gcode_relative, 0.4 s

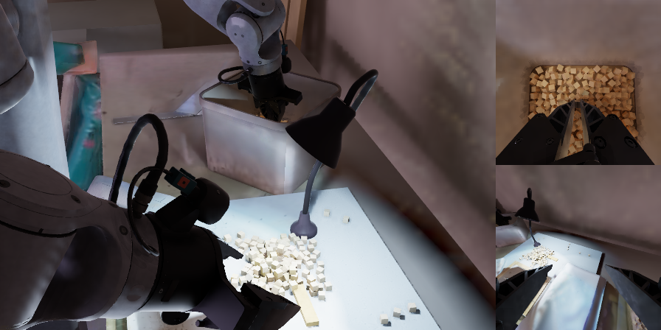R 251 -389 286, 75 34 -57, 40 -92 -1, 82. L 450 325 59, 20 19 -96, 68 -74 0, 8. Camera 151 -793 655, 18 84 -51, 98 -21 0

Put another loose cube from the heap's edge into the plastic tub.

T2 G91 G1 X0.3 Y-0.4 Z1.6 A0.0 B-0.1 C0.0 S20.8
